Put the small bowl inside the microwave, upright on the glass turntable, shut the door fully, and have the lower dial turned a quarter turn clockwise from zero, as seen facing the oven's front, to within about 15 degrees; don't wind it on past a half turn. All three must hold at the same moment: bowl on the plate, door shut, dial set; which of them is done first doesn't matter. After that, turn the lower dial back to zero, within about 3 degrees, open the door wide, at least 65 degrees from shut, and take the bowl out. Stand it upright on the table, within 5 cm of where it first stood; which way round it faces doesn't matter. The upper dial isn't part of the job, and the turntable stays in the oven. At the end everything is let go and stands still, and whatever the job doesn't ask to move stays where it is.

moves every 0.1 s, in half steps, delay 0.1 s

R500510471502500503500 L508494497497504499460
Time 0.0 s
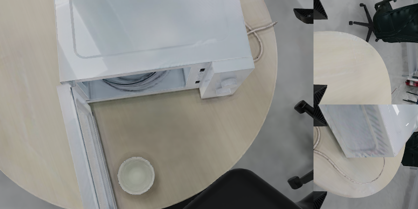C576 R583693369430561537545497589108e625662257 L386689275475556579595501530108e447681170

R500520444502498506500 L515488494494508499460
R505528429501500509500 L515482494494508502460
R503516454 L511486498497506502460
R503518452501500504500 L513486498497506502460
R501516441503498505500 L515486494494508502460
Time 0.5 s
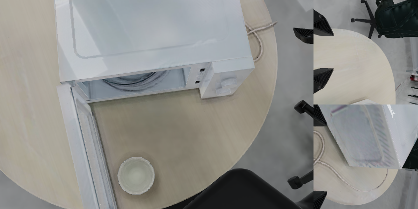C576 R583697357427557538545497589108e623665245 L389687274479559578597502525055e443679169

R504526427501498509500 L518482495493510500460
R502516453502500506500 L511488498496506501466
R503518454501500504500 L511486498497506502479
R502518443502498506500 L515486494496508501494
R505526429501500509500 L517482493494510502500
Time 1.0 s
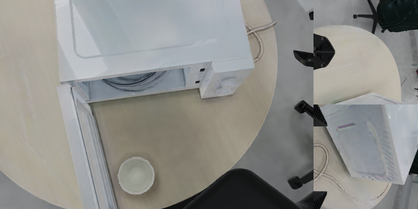C576 R583701344423552538543498590108e619667232 L393685272484563576598503519000e438676167

R503516454 L511488498496506501500
R502516453501500504500e505478458 L511488498496506501500
R498516441505498507500e505470448 L517486496496508501500
R501532424500498507500 L513482491494508502500
R501524451 L504486492494502502500e452450472
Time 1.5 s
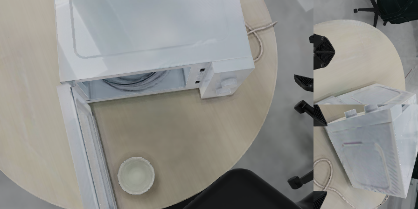C576 R583706329420546539543497590108e617664219 L398682271490566575599503510000e431671165

R490518454499500506500e508472466 L500488490492500503500e454450476
R481516440502500506500e508462456 L507484488494506502500
R481528423499498506500 L509482489494508502500
R488518450 L508490494496504501500
R481514458499500506500e509472477 L504490492496504501500
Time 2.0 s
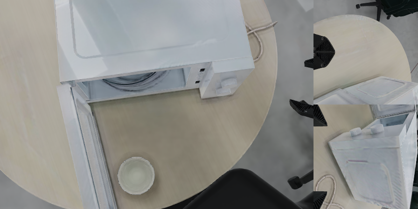C576 R581710316418541539542498591108e616658209 L402679269494570571600504505000e422661160

R468514447502498506500e511462470 L515488490493508500500e475462488
R461522429499496506500 L515484490494508502500
R477514455 L505490494
R470510463501500504500e509472484 L512492492496504501500e485470489
R453506457502500506500e513466484 L521492488494508502500e479460487
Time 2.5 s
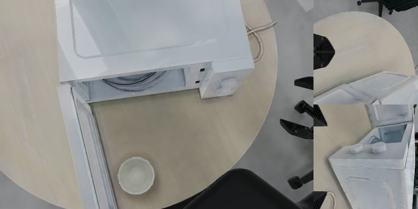C576 R574713305416537540542498591108e615653202 L405676267498573568600504499000e417654159

R444514439497498507500 L517490489494508502500
R464508462 L514494493496506501500
R464504469501500504500e513478494 L514492493497504502500e485464489
R452504462e517472496 L524492489494506502500e482452481
R439510442499496506500 L523496484491508501500
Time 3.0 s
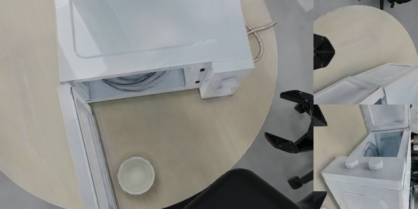C576 R563715296415533541542498591108e616648199 L411674265501576565600504493000e414646156

R461504464 L513496491496506501500
R462504470e514484503 L515496490496504501500
R452506462502500503500e519480504 L524496486496506501500e489446476
R439508442499494506500 L525494488494508502500e487430470
R461506464 L517502486494506502500
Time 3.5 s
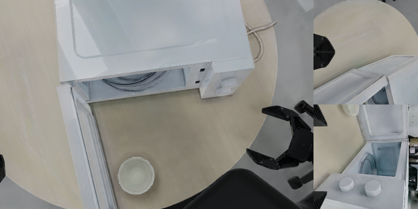C576 R551716286413530539541499591108e617644197 L416673262505579562599504487000e411638153

R462502470501500504500 L517502489496504501500
R451504461e512492507 L524498486496506501500e496458483
R441506453502500506500e518492512 L528498484494508502500e495448482
R461504461499496506500 L520502486496504501500
R462506465 L518502488496504501500
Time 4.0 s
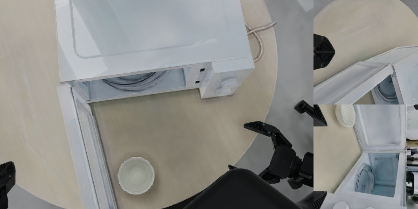C576 R540717276412527539540499592108e617643197 L422673259508581558598504482000e409628150

R450504462501500504500e503504505 L524500486496506501500e498474494
R440502454502500506500e507508510 L528500484496506501500
R461504464 L519502489
R461504468501498504500 L519502489496504501500
R451504463502498506500e500516510 L526500485496506501500e498478497
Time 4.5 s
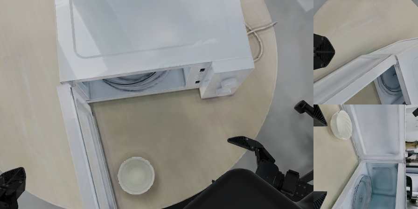C576 R529719268411524539540499592108e617644197 L428673256510583555597503478000e409624149

R440504454500500507500e503518515 L528500484496506501500
R460502467 L519502489
R459502468501498504500 L518502490497504502500
R450504462503500505500e495520511 L526502485496506501500
R440504454500500507500e496524515 L530500484496508501500
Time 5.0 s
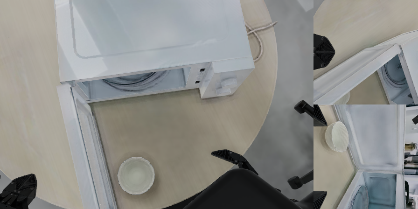C576 R518720259410520539540499592108e615647198 L434673252512585551596502474000e409620149

R460502467499496506500 L518500490
R460510474 L517502489498504501500
R449522472502500503500e487538521 L524502486496504501500
R441522467e487546531 L530502484496506501500e498480501
R459516475 L518500490
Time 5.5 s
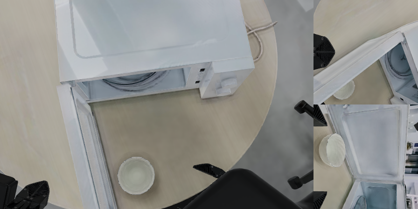C576 R506724251410517539540499592108e613654201 L440673249514587548595501469000e408618149

R474520491 L515502490497502499500
R482530502e497538538 L514500493497502499500
R482528505e502540549 L514500493
R483524500501496502500 L511500495498504501500
R486520500 L511502495
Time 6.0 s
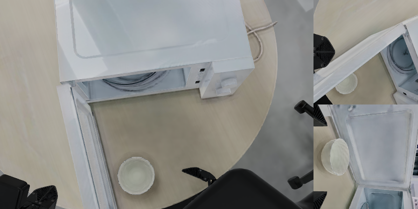C576 R500730249409517539539499592108e612662209 L444673247516587546594500467000e408616150

R489514502 L507502495
R491510501e503518532 L507500495
R493510500e506520537 L507500495
R491512497 L507500495498502501500
R490512500 L507502495
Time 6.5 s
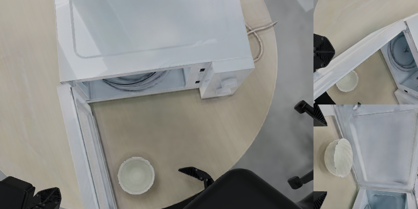C576 R498734250409516538539499592108e612666215 L445673246516588545594501466000e408615150

R494508502 L505502497
R496502501e501508519 L504500499
Re504506517
hold
hold
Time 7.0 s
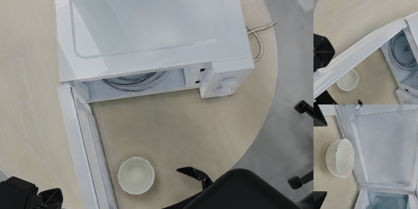C576 R497735250409516538538499592108e611668217 L446673246516588545594501465000e408614150

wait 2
R472504509
R443508520
R441502521
R444502521e472530526
R443506520e472532534
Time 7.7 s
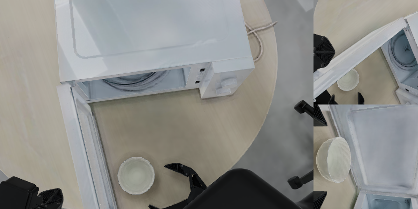C576 R488737253409516538539500592108e606672218 L446673246516588545594501465000e408614150

R454500514
R465498512
R466500511
R467498513e486518529
R481498508e495514535
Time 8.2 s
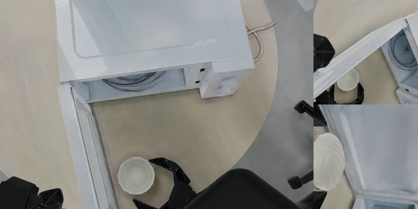C576 R478737257409516539539500592108e601676222 L446673246516588545594501465000e408614150

R483498504
R483498504
R483498507
R485500503e493510524
R486500505e495510528
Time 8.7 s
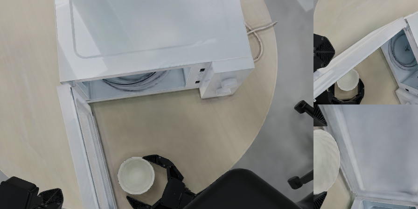C576 R474737258409516539539500592108e599679227 L446673246516588545594501465000e408614150

R485498503
R488498503
R492500503
Re497504517
Re500504517
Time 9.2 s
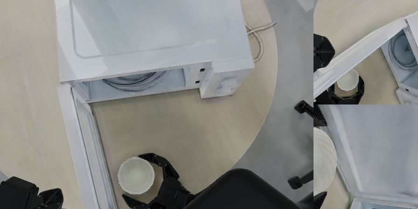C576 R471737259409516538539500592108e598680230 L446673246516588545594501465000e408614150

hold
hold
hold
hold
R500500500498500501477
R500500500498500501476
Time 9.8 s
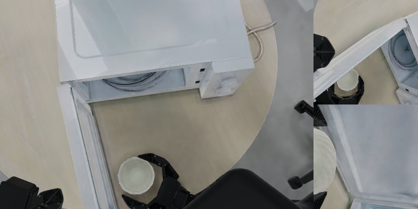C576 R471737259409516538539500592107e598680232 L446673246516588545594501465000e408614150

R500498500501500502480
R500498500501500502485
R499500498500500500485
R499500498500500500485
hold
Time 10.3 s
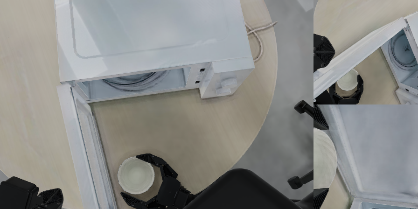C576 R471737259409515538539500592100e599680232 L446673246516588545594501465000e408614150

hold
R517474496
R532448493
R555456499500510500490
R569474509500518500490
R573484508499518498490
R545490506500510500490
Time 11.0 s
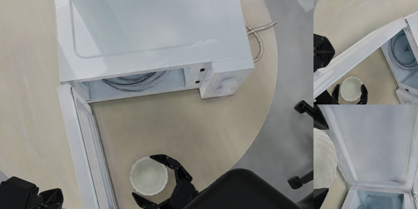C576 R482729260412515545546500589100e608675229 L446673246516588545594501465000e408614150

R545494506500510500490
R561492514500516500490
R574492512500518500490
R552494508500512500490
R551494511499514498490
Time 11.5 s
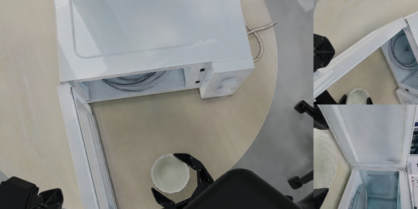C576 R496727262419515556557500582100e615669226 L446673246516588545594501465000e408614150

R563486522500520500490
R571488522500522500490
R543494514500514500490e510482476
R511492534500518500490e487496467
R496486561500530500490
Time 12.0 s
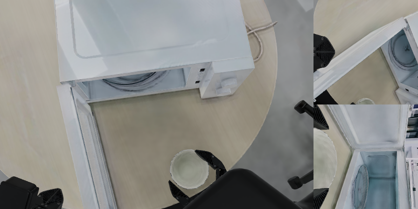C576 R509724267428516568569500573100e618665222 L446673246516588545594501465000e408614150

R494484555500526500490
R477488547500518500490
R461490553500516500490
R451484560501518502490
R467488544501514502490e468530517
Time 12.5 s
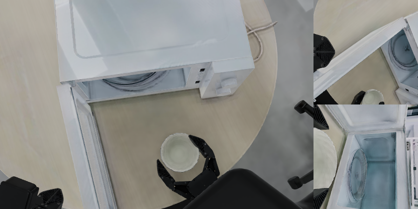C576 R503722279442517580581500559100e609669216 L446673246516588545594501465000e408614150

R466490543501514502490e468534527
R452490547501512502490
R445486554502516503490
R465490541501512502490
R470492545501510502490e470530545
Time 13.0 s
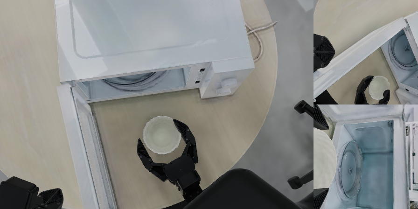C576 R493720291453516587588500548100e598677219 L446673246516588545594501465000e408614150

R467496559500510500490e469534560
R453486566503508501490
R470488545501506502490
R478494549501506502490e478518549
R480500562e479520565
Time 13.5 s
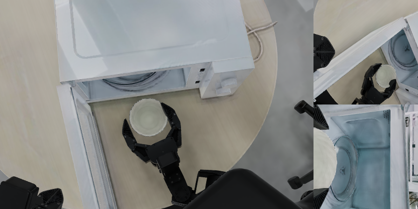C576 R486720303460517590592501540100e589683228 L446673246516588545594501465000e408614150

R470490574
R479494551503502501490
R487498555
R486500565e485508563
R486496579e487506577
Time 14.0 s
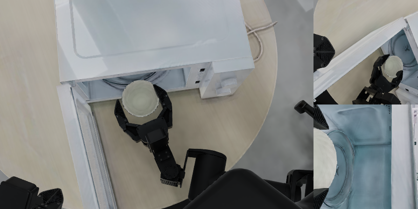C576 R481720317462517591592500539100e584686239 L446673246516588545594501465000e408614150

R485492556
R485494552
R486502561
R487496567e483500553
R490496556e487498552
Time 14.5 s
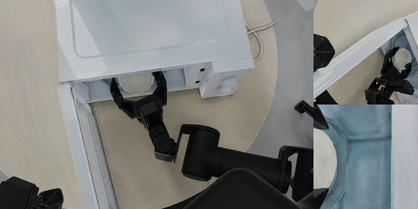C576 R477720332462516591592500539100e580687251 L446673246516588545594501465000e408614150

R491492533
R493498524
R491506523
R494504526
R496502522e494496531
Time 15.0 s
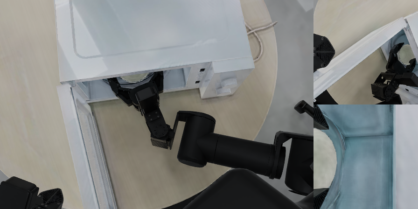C576 R475721340462516591592500539100e577686258 L446673246516588545594501465000e408614150

R498500518e498494533
R495500513
R495504511
R497510509
R494508509
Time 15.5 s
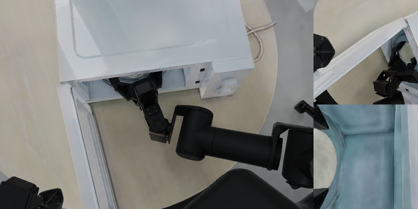C576 R474722343462515591592500539100e575686262 L446673246516588545594501465000e408614150

R496504508e496496522
R499500506e500494522
R498498504
hold
hold
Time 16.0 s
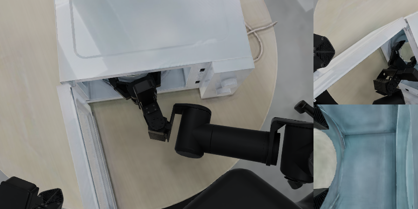C576 R474723344462516591592500539100e574685265 L446673246516588545594501465000e408614150

hold
R501498502498500501514 L500510500
R501498502500500500508 L503518501
R512498472500500500506 L507518500
R523500445 L506516501
R523506438 L504514502
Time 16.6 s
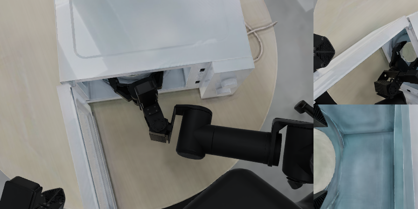C576 R475722342462515591593500538107e576685264 L446676246515588545594501465000e408615150

R526504439 L504514499
R528498435 L503514501
R525502434 L504514502
R528498435 L506514501
R533494434 L504514499
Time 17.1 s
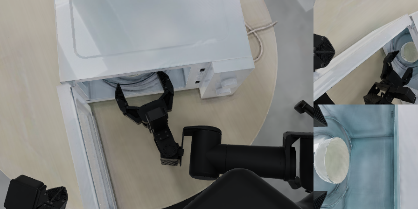C576 R482722327462515591592500538107e584685258 L447680246516588545594501466000e408616150

R532496430 L503514501
R521500452 L503508501
R526498456501498497500 L503510498
R538490450503500493500 L502512499
R544496436502500492500 L504514499
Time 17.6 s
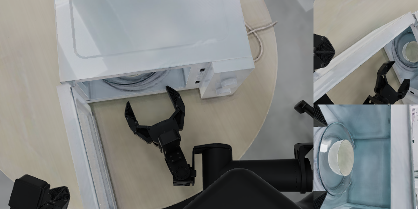C576 R489719313462515592592499538107e592684253 L447682246515588545594501465000e408616150

R527498455 L503508501
R536500464504500488500 L504510499
R552494462508502480500 L503512501
R559496455506502477500e548478460 L504514499
R563496462508502473500e549476455 L504516499
